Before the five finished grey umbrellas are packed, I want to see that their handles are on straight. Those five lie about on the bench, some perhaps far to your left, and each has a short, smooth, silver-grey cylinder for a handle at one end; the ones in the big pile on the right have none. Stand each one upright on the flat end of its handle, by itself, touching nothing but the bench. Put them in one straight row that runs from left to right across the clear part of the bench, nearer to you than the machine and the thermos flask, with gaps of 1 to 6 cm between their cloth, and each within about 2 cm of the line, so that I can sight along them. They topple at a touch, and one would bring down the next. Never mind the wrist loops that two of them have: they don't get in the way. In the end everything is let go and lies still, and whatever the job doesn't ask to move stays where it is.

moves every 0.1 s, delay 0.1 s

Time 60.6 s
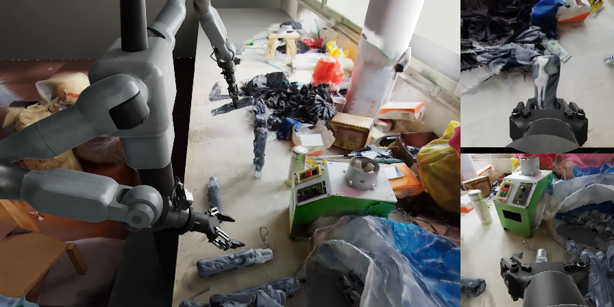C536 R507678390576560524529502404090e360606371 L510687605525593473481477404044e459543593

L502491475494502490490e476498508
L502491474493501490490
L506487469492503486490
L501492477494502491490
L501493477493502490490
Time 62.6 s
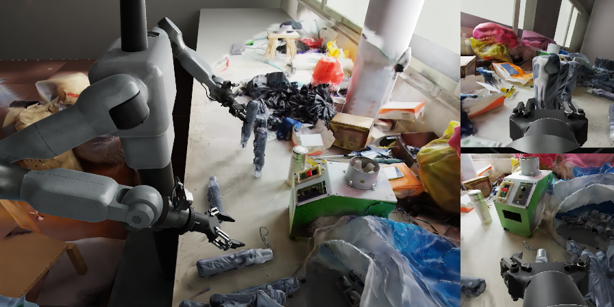C536 R507678390576560524529502404090e360606371 L525678549557521420422481440044e422595610

L513497497501504494490
L511498498501503495490
L508501496502505495490
L509500496502505495490
L508499498502503496490
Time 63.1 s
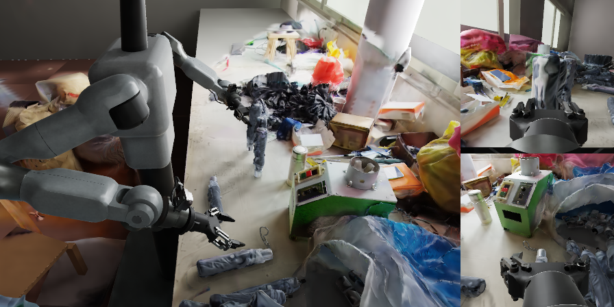C536 R507678390576560524529502404090e360606371 L529679545550518415415491448044e421610607

L507499499501503497490
L504499499500502498490
L505499499501502497490
L504500498502504497490
L505500497501504497490
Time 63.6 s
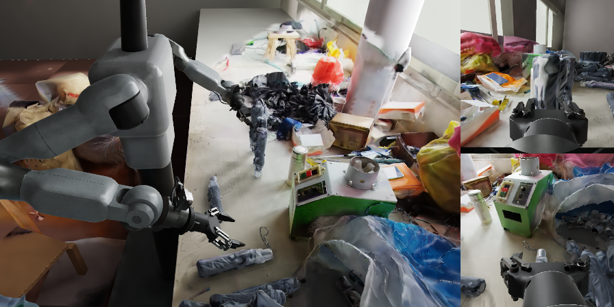C536 R507678390576560524529502404090e360606371 L531679543546518413412496452044e423615606

L504499500
L502499501
L501498501
L501498501
L501498501
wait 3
L500502500
L500504500
L500506500
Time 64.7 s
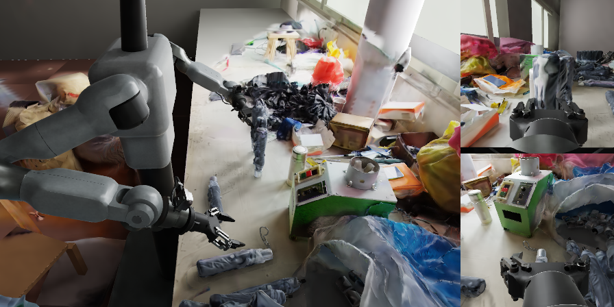C536 R507678390576560524529502404090e360606371 L533680543545517412411498454044e424618605

L500505500
L500505500
L500506499
L500507499
L500505499
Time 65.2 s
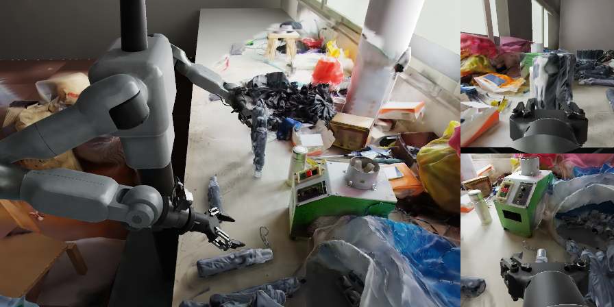C536 R507678390576560524529502404090e360606371 L533682543545517412411498454044e425620604

L499506500
L499507500
L499509500e498510495
L500500500500500500490
L500500500
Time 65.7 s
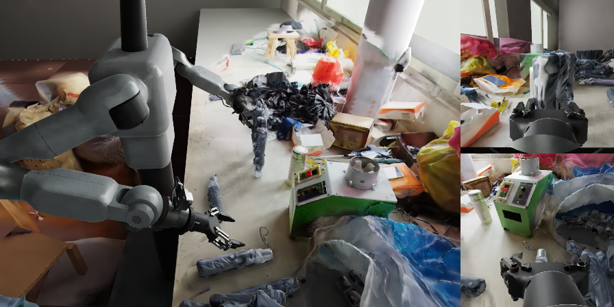C536 R507678390576560524529502404090e360606371 L534683543545516412411499455044e425622603

L499502500
L499502500
L499502500
R497508499502500503495 L499502500500500500540
R494516499503500506495 L499502500500500500540
R492524498505501510500 L496501506500500500536
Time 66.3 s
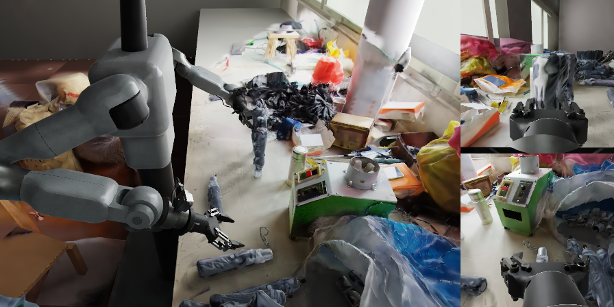C536 R506680390575562525528504404088e361606370 L534682543545516412411499455057e424622603

R490528499506502512500 L493500513500500500516
R490528498507502513500e518496475 L489499522
R491527498507502514500e523491469 L487498527
R492522498504500512500 L484499531
R495514500503500508500 L483499533
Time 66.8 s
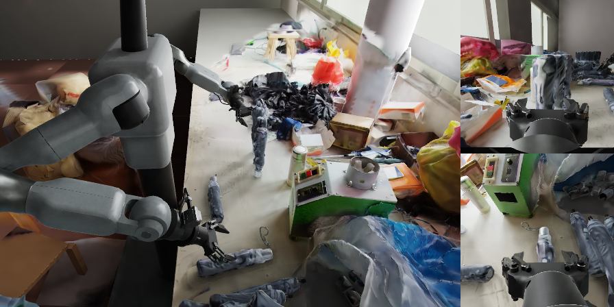C536 R501693390561573530522522405086e367605361 L529681551545515412411499455083e423619604

R498509500503500505500e516485480 L487500528e494495501
R500504499e516478479 L489498525e494496501
R497504499 L489495523
R498502499 L489496522
Re509484489 L491496518
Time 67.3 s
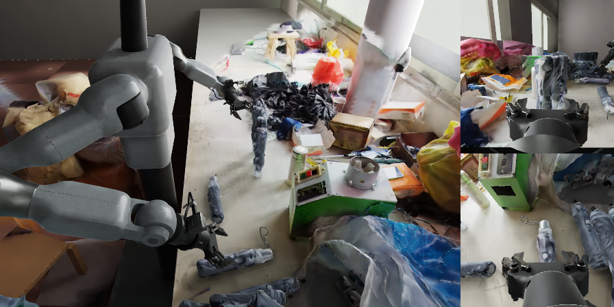C536 R500696390556576533520526406086e373600353 L523679564545515412411499455083e420615605

Re512480487 L495498510
R497502500 L496497508
L496494507
L496494508
Re511484490 L496496506e496500500
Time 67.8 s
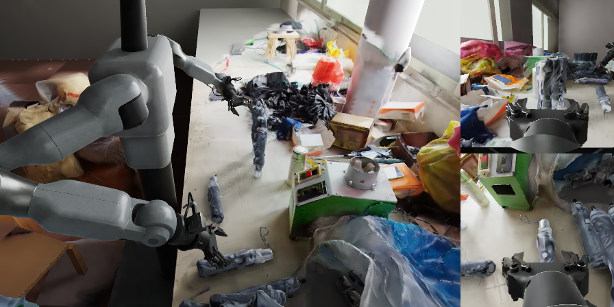C536 R500696390556576533521526406086e376596351 L520677569545516412411499454083e419612606

Re512482489 L497497505e496502499
R498502501 L498496504
L497497504
L497497504
L498497503
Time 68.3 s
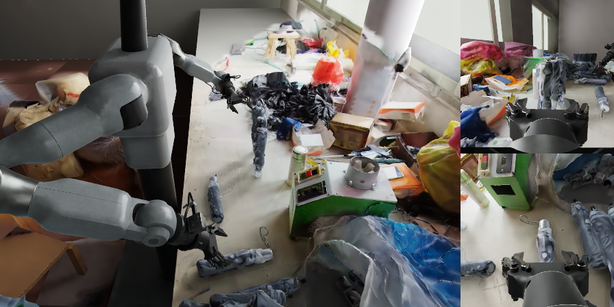C536 R500696390556576533521526406086e378593348 L519675571545516412411499454083e418611607

Re507490494 L499499502
Re506492495
R498501500
hold
hold
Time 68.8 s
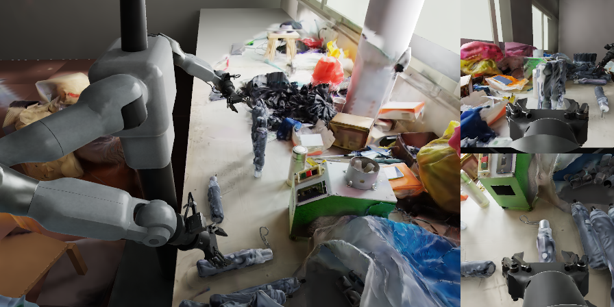C536 R500696390556576533520526406086e379591347 L519675572545516412411499454083e418611607

hold
hold
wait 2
R502509503500501500500
R503518505
R500526506500501501500
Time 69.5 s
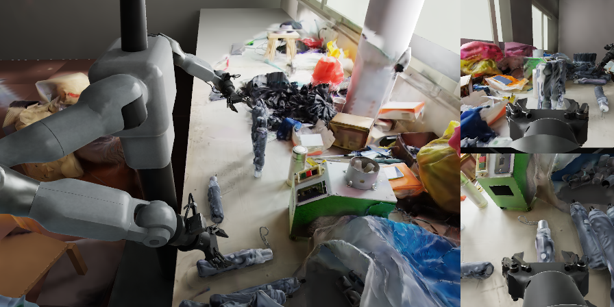C536 R500698390557576532519526405086e381591346 L519675572545516412411499454083e418611607

R500526504
R499523504
R500516502
R500514501
R500512501
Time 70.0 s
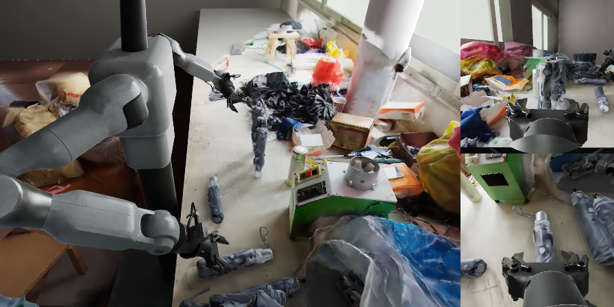C536 R501708391557576531518526405086e386596343 L519675572545516412411499454083e418611607

R499511501
R500509501
R500508501
R500505501
R499506500500500500487
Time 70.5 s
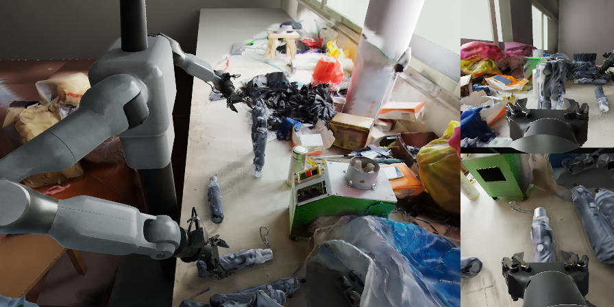C536 R501712391557576532518526405086e389598342 L519675572545516412411499454083e418611607

R500507500500500500487
R499508500500500500490
R500504501500500500460
R499502501500500500460
R499501501500499500460
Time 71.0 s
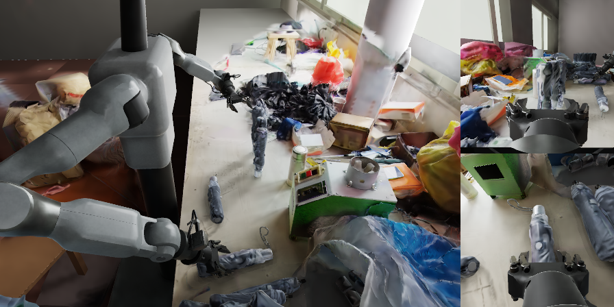C536 R501715391557576531518526405059e390599342 L519675572545516412411499454083e418611607

R499501501500499500460
R499501500500500500460
R499501500500500500460
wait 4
R500490500
R500479500
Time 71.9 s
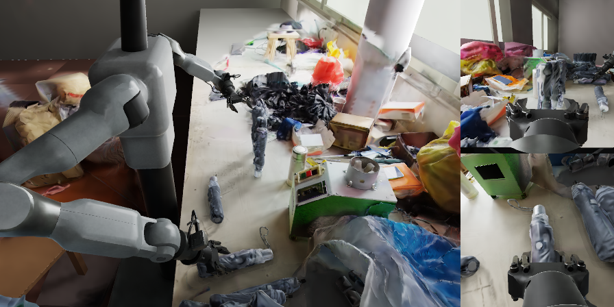C536 R501714391557576532518526405054e389598342 L519675572545516412411499454083e418611607

R505470508497495497490
R510466517495489493490
R512470524493486491490
R512476525492485491490
R513479528492484490490
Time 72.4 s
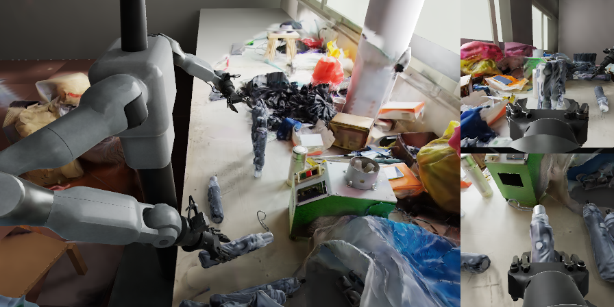C536 R503703396557575533534515407054e389594341 L519675572545516412411499454083e418611607

R513481528493483489490
R511483529493483490490
R510485529493484490490
R511485530493484490490
R510487530493484490490
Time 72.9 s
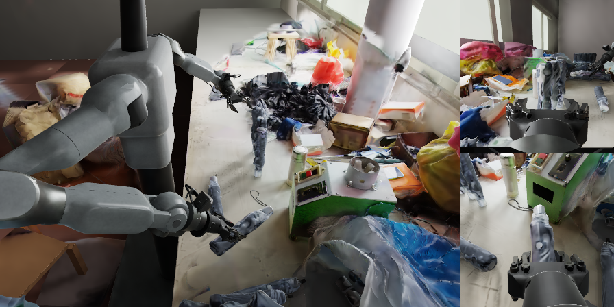C536 R508696408560570539559494420054e397592337 L519675572545516412411499454083e418611607

R510487529493484489490
R510487529493484489490
R509488529493484490490
R509488529494483489490
R509488528494483488490
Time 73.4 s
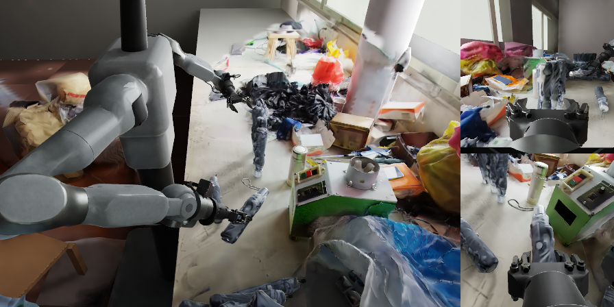C536 R513692420560566546576471442054e410591333 L519675572545516412411499454083e418611607

R508491526493484489490
R508492525493485489490
R509491525493484488490
R508491524494484489490
R508491523494485488490
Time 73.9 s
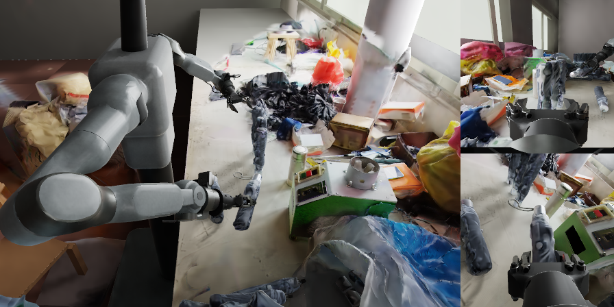C536 R516688431558561553581450469054e425589330 L519675572545516412411499454083e418611607

R508492523493485488490
R506493523493484488490
R507493523494484488490
R507493521494485488490
R507493521494485488490
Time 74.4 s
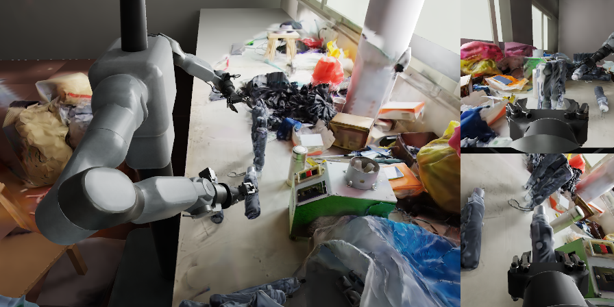C536 R519686441555557561573432498054e440587330 L519675572545516412411499454083e418611607

R507492521494485487490
R508492521494485487490
R507492520494486487490
R508492519494486487490
R507493519494485487490
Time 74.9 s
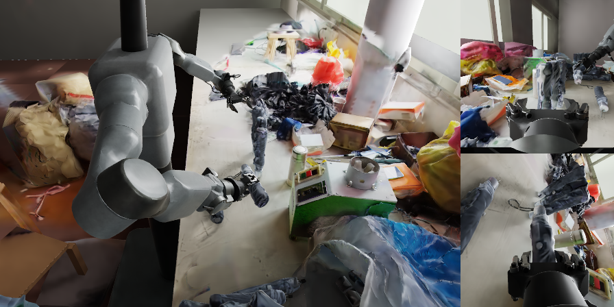C536 R522685450550554567554420524054e453586332 L519675572545516412411499454083e418611607

R507493519493485487490
R506493518493485487490
R506492518494485486490
R507493517494486487490
R506493517494486487490
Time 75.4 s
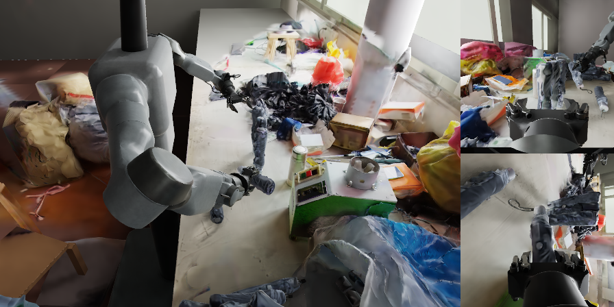C536 R524683457544553572526415546054e464583336 L519675572545516412411499454083e418611607

R506493517494486486490
R506494516494486487490
R506494516494486487490e523489513
R506494516494486486490
R504495515493485486490
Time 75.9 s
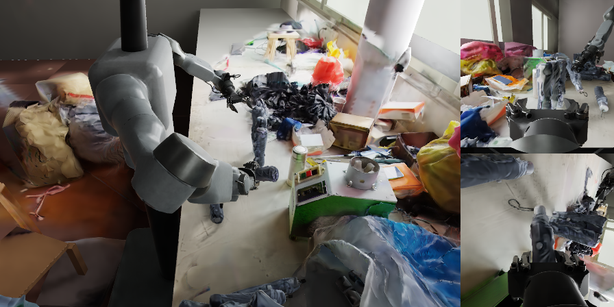C536 R527682463538553576494420559054e474580341 L519675572545516412411499454083e418611607

R503495514493486487490
R504495514493486487490
R504496514494486487490
R504496513494486487490
R503497512493486486490
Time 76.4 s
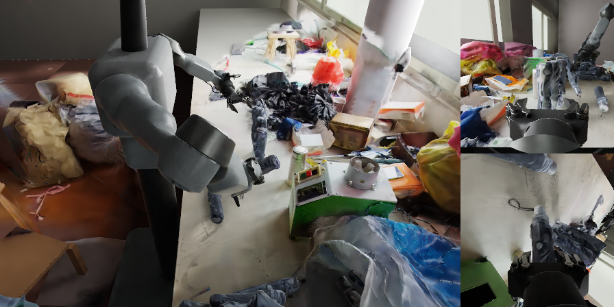C536 R528682469531556577462433564054e483575347 L519675572545516412411499454083e418611607

R503496512493486486490
R503496513494487487490
R504497512494487486490
R503497512493487486490
R503498511493487487490
